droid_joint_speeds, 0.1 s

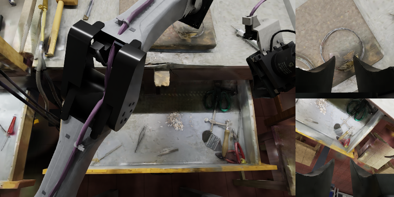R joints -5 91 67 -54 -8 -34, 291 -250 99, 21 13 -97, 50 -87 -1, 34. L joints -32 148 135 -34 1 0, 540 -105 68, 57 -36 -73, -53 -85 1, 40. Camera 100 43 531, 37 -3 -93, -2 -100 2

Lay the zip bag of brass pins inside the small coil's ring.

[0.00, 0.00, 0.00, 0.00, 0.00, 0.00, 0.60, -0.01, 0.00, 0.00, -0.01, 0.00, 0.00, 1.00]
